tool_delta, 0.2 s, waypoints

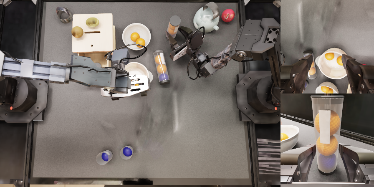R 129 893 419, -59 10 80, 81 -1 59, 41. L -19 792 145, 27 96 4, -96 27 -8, 61. Camera 943, 0 98 18, 100 0 0

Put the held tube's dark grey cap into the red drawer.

R509499498501500500459 L500500500500500500501
